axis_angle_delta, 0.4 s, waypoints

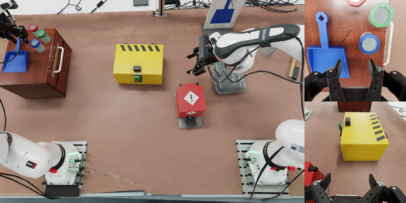R 455 -149 171, 7 70 -71, 99 -10 0, 88. L 532 674 320, 1 6 -100, -1 -100 -6, 55. Camera -39 5 1038, 32 4 -95, -1 -100 -5

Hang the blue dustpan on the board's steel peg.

right position: 0.0 0.0 0.0; gripper: 8.8
left position: 2.2 8.2 -1.6; rotation: -0.98 0.20 0.01 3.4; gripper: 5.5
